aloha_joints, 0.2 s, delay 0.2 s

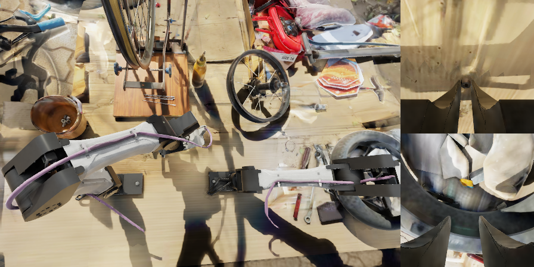R joints -90 138 141 -78 -5 -14, 7 -721 96, 8 -27 -96, -97 -26 -1, 35. L joints -58 85 47 -43 3 21, 128 37 3, 5 -16 -99, -98 -20 -1, 12. Camera -6 0 712, 26 -13 -96, -3 -99 12
[-1.007, 1.482, 0.817, -0.749, 0.048, 0.360, 0.14, -1.567, 2.406, 2.469, -1.355, -0.081, -0.246, 0.41]

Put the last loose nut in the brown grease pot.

[-0.762, 1.129, 0.858, -1.109, 0.098, 0.440, 0.00, -1.567, 2.406, 2.469, -1.355, -0.081, -0.246, 0.39]
